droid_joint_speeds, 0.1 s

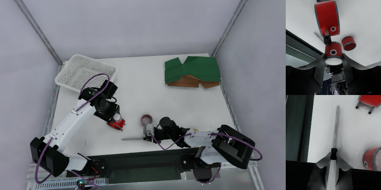R joints 51 80 18 27 -30 -21, 136 -21 29, 5 87 -50, 100 -5 2, 14. L joints -32 84 78 -76 -3 -92, 227 138 171, 14 -4 -99, 86 -49 14, 41. Camera -85 13 959, 48 -3 -88, -6 -100 0

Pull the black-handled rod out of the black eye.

[0.04, -0.01, 0.00, -0.01, 0.04, 0.02, 1.00, 0.08, -0.28, -0.27, 0.55, 0.13, 0.50, 1.00]
